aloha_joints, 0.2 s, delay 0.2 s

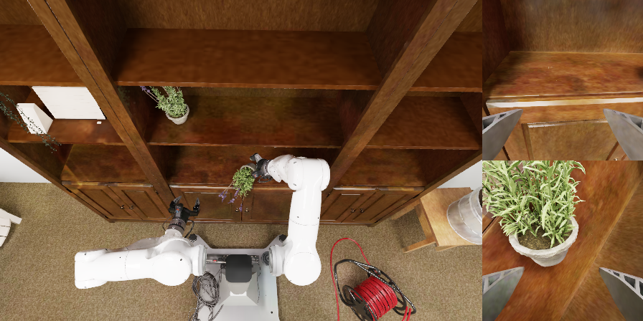R joints 43 -87 -86 -105 52 -10 -12, 537 -99 124, 50 34 -80, 60 53 60, 85. L joints 135 -6 -67 -127 -52 -31 40, 361 255 70, 92 -15 -36, -14 -99 6, 86. Camera -148 -3 1350, 50 -1 -86, 0 -100 1
[2.350, -0.107, -1.178, -2.223, -0.908, -0.547, 0.695, 1.00, 0.756, -1.511, -1.504, -1.825, 0.909, -0.178, -0.206, 0.99]

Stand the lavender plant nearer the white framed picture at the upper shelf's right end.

[2.350, -0.107, -1.178, -2.223, -0.908, -0.547, 0.695, 0.99, 0.690, -1.577, -1.503, -1.788, 0.907, -0.087, -0.216, 1.00]
